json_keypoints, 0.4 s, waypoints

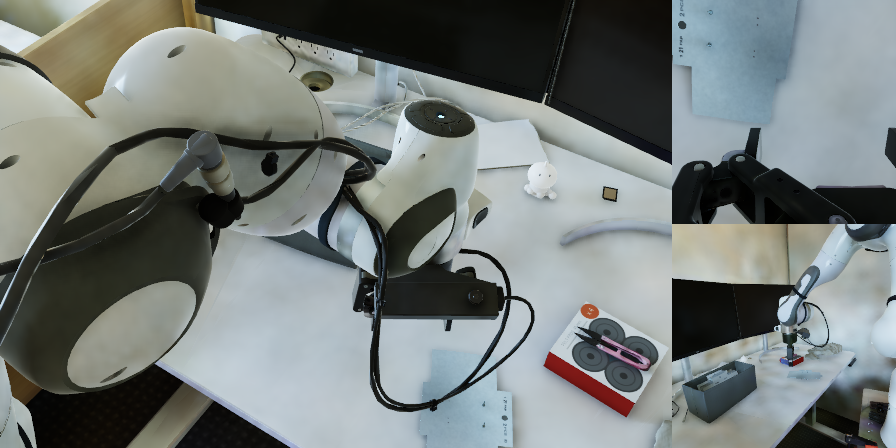R 474 -217 108, -2 1 -100, -38 92 1, 88. Camera -72 -336 915, 62 25 -74, 38 -93 0
{"arm": {"points": [476.0, -217.2, 228.3, 494.6, -266.5, 107.6, 453.0, -166.6, 109.0]}}

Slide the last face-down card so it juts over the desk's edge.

{"arm": {"points": [463.4, -284.6, 196.5, 454.1, -337.8, 76.4, 472.5, -231.1, 76.5]}}
